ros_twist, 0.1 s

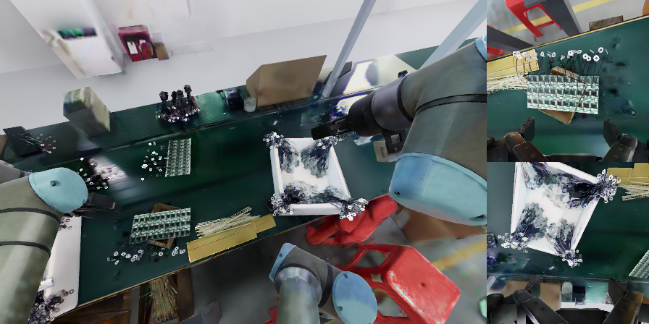R 372 -314 431, 50 -4 -86, 0 100 -4, 88. L 428 334 243, -6 -28 -96, 21 93 -29, 88. Camera 151 -2 779, 49 -18 -85, -33 -94 0

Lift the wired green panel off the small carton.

right_twist: {linear: {x: 0.000, y: 0.000, z: 0.000}, angular: {x: 0.00, y: 0.00, z: 0.00}}
right_gripper: {position: 0.088}
left_twist: {linear: {x: 0.037, y: 0.100, z: -0.259}, angular: {x: -0.92, y: 0.32, z: -0.06}}
left_gripper: {position: 0.088}
